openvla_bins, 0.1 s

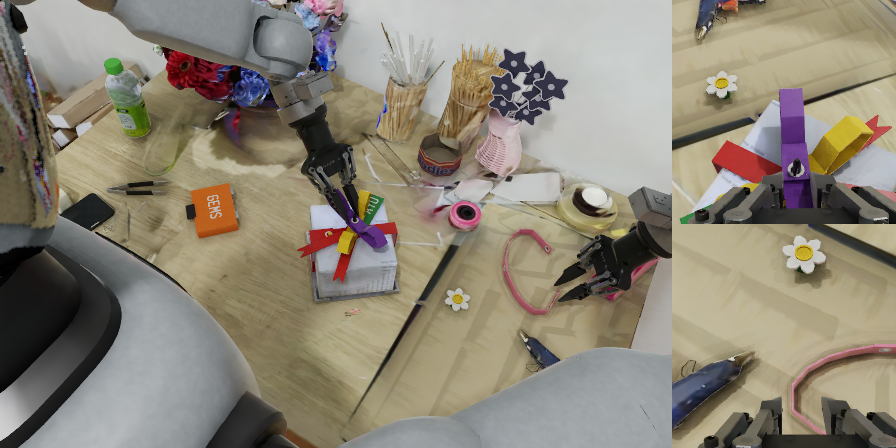R 379 112 869, -44 52 73, 4 -80 60, 28. L 27 -15 884, 40 87 29, -80 48 -35, 19. Camera 848, 0 -59 -81

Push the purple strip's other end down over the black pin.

128 128 128 128 128 128 70 128 129 129 128 128 128 31
